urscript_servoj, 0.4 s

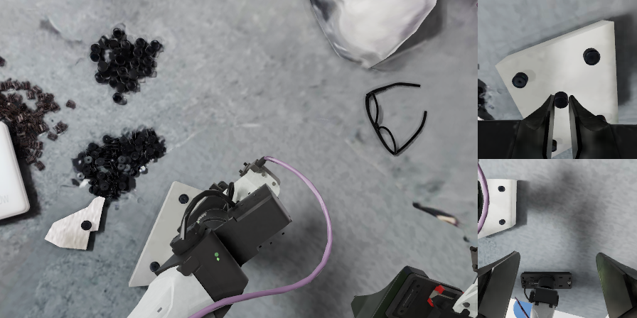R joints -11 85 111 -88 -5 -10, 271 -224 316, 48 0 -88, 0 -100 0, 87. L joints -34 101 71 -38 -5 -12, 311 -21 74, 36 -13 -92, -36 -93 -1, 16. Camera 285 110 749, 21 -22 -95, 29 -92 28
servoj([-0.1984, 1.4786, 1.9346, -1.5307, -0.0931, -0.1720]) # right
rq_move(0) # right
servoj([-0.5979, 1.7598, 1.2366, -0.6692, -0.0943, -0.2060]) # left
rq_move(207) # left

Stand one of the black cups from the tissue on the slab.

servoj([-0.5958, 1.7665, 1.1928, -0.6090, -0.0904, -0.2026]) # left
rq_move(226) # left
